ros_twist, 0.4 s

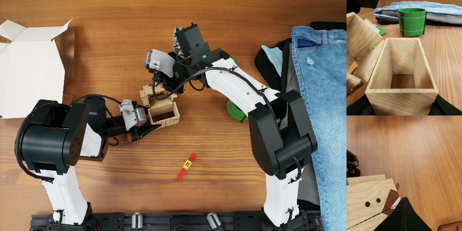R 407 61 87, 13 68 -72, 99 -16 3, 0. L 301 65 40, 27 -94 -22, -96 -27 -2, 46. Camera 29 35 866, 32 -3 -95, -1 -100 2

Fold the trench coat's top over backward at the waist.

right_twist: {linear: {x: 0.008, y: 0.001, z: -0.016}, angular: {x: 0.00, y: 0.00, z: -0.02}}
right_gripper: {position: 0.000}
left_twist: {linear: {x: 0.000, y: 0.000, z: 0.000}, angular: {x: 0.00, y: 0.00, z: 0.00}}
left_gripper: {position: 0.041}
